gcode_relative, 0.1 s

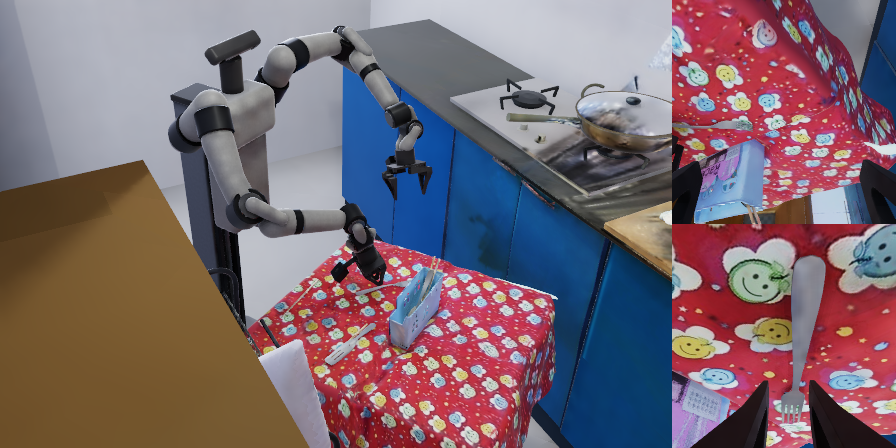R 422 56 45, 21 27 -94, -80 59 -2, 23. L 374 305 184, 30 -21 -93, 57 82 0, 89. Camera 1190 -1269 1278, -47 68 -56, 82 57 0

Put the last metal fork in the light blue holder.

T1 G91 G1 X-2.6 Y-1.9 Z-11.3 A-0.6 B0.1 C0.3 S24.3
T2 G91 G1 X0.0 Y0.0 Z0.0 A0.0 B0.0 C0.0 S89.1
